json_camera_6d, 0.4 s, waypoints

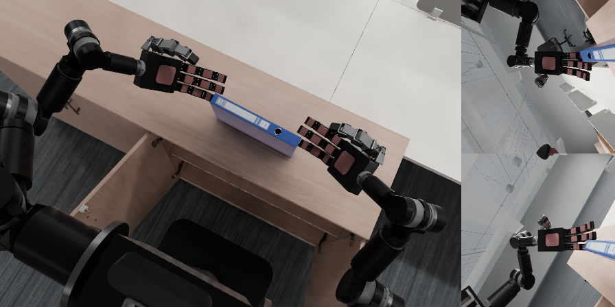R 261 -62 1158, -7 -99 14, -75 15 64, 117, tips -37 84 168, 68 210 227, 65 238 202, 77 246 160. L -93 -243 1211, 83 -55 -3, -49 -71 -51, 122, tips -34 -90 165, 69 -223 214, 65 -250 188, 75 -256 145. Camera 2343, 0 -28 -96
{"right": {"position": [0.261, -0.062, 1.158], "rotation": [0.655, 0.062, 0.753, -0.753, 0.145, 0.642], "gripper": 0.117, "thumb": [-0.037, 0.084, 0.168], "index": [0.068, 0.210, 0.227], "middle": [0.065, 0.238, 0.202], "ring": [0.077, 0.246, 0.160]}, "left": {"position": [-0.093, -0.243, 1.211], "rotation": [-0.259, -0.444, 0.858, -0.488, -0.706, -0.513], "gripper": 0.122, "thumb": [-0.034, -0.090, 0.165], "index": [0.069, -0.223, 0.214], "middle": [0.065, -0.250, 0.188], "ring": [0.075, -0.256, 0.145]}}

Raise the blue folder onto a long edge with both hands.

{"right": {"position": [0.267, -0.075, 1.162], "rotation": [0.644, 0.079, 0.761, -0.762, 0.155, 0.629], "gripper": 0.117, "thumb": [-0.037, 0.085, 0.167], "index": [0.068, 0.210, 0.227], "middle": [0.066, 0.238, 0.202], "ring": [0.076, 0.246, 0.159]}, "left": {"position": [-0.085, -0.255, 1.214], "rotation": [-0.269, -0.426, 0.864, -0.479, -0.719, -0.504], "gripper": 0.122, "thumb": [-0.034, -0.091, 0.164], "index": [0.069, -0.223, 0.214], "middle": [0.065, -0.250, 0.189], "ring": [0.075, -0.256, 0.145]}}
